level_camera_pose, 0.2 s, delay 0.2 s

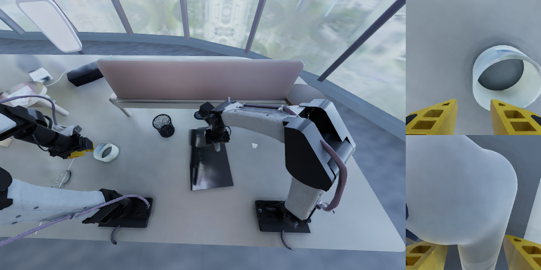R 66 544 238, 2 100 1, 99 -2 12, 53. L -518 477 164, 1 100 1, 88 -1 48, 31. Camera 560, 0 89 45, 100 0 0
R516636309502600501599498512053 L370619291501600501588499548031

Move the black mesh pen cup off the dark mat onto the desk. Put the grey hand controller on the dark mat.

R517629309503600500599497513054 L371627290501600500588499548032
